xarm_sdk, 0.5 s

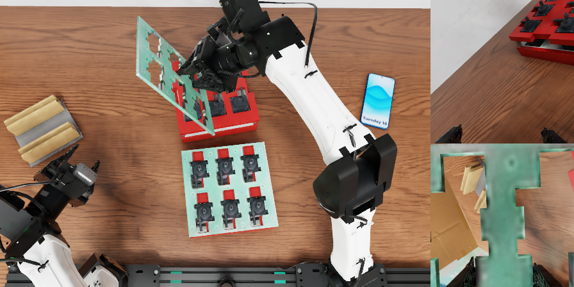R 398 83 245, 1 75 -66, -27 -64 -72, 36. L 247 297 185, 87 -41 -28, -49 -68 -55, 48. Camera 31 31 903, 32 0 -95, -1 -100 0
right.set_servo_cartesian([397.7, 82.5, 245.5, -132.7, 11.3, -11.2])
right.set_gripper_position(326)
left.set_servo_cartesian([246.7, 297.0, 185.3, -116.9, -52.1, -93.3])
left.set_gripper_position(428)

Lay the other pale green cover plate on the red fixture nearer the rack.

right.set_servo_cartesian([435.4, 45.3, 208.9, -150.0, -7.0, -7.3])
right.set_gripper_position(0)
left.set_servo_cartesian([223.1, 299.7, 157.3, -117.8, -54.2, -90.6])
left.set_gripper_position(431)
